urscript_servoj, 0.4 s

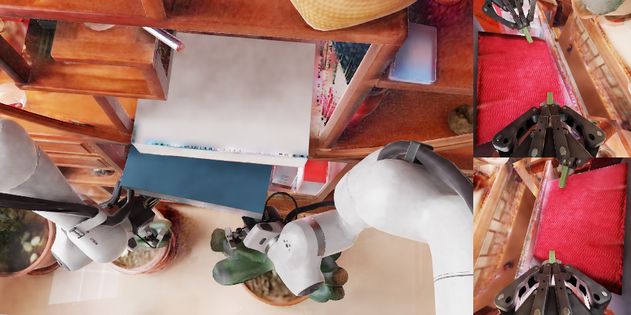R joints -1 99 19 -98 154 109 65, 428 -8 70, 76 51 -41, 33 23 91, 0. L joints 20 95 -7 -102 -127 111 -68, 417 185 64, 69 -60 -41, -31 27 -91, 0. Camera 164 -16 1291, 27 2 -96, 9 -100 0
servoj([-0.0253, 1.7310, 0.3278, -1.7096, 2.6907, 1.9061, 1.1352]) # right
rq_move(255) # right
servoj([0.3505, 1.6537, -0.1229, -1.7836, -2.2094, 1.9322, -1.1920]) # left
rq_move(255) # left

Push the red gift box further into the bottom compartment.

servoj([-0.0254, 1.7317, 0.3276, -1.7085, 2.6889, 1.9054, 1.1350]) # right
servoj([0.3291, 1.6183, -0.1146, -1.7633, -2.2358, 1.9524, -1.2519]) # left
rq_move(254) # left
